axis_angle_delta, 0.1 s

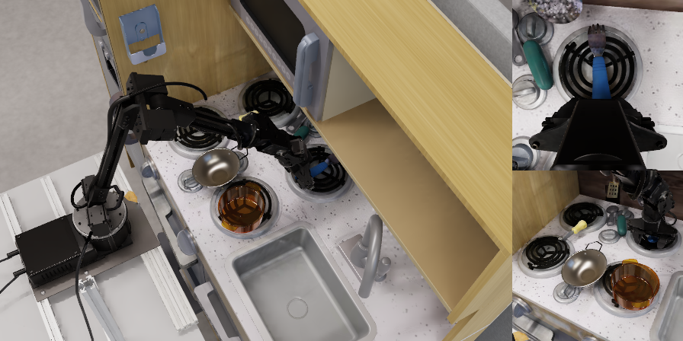R 373 -61 39, 34 3 -94, 11 -99 0, 41. Camera -6 -589 1078, 25 47 -85, 89 -46 1

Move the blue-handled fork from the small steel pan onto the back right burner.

position: -0.5 0.1 0.6; rotation: -0.13 0.82 0.56 0.3; gripper: 5.6
